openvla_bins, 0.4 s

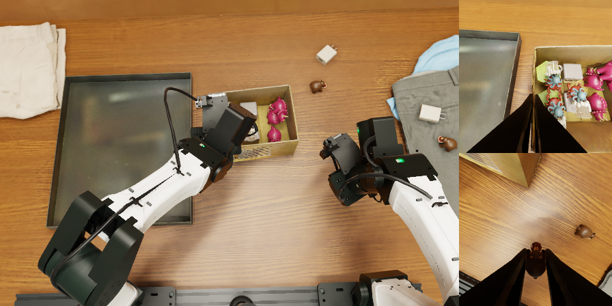R 238 64 837, -15 13 98, 85 -48 20, 29. L -32 -54 879, -6 -35 93, 100 -8 3, 5. Camera 898, -1 -34 -94

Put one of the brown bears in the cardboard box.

101 95 109 119 149 146 1 128 128 128 128 128 128 0
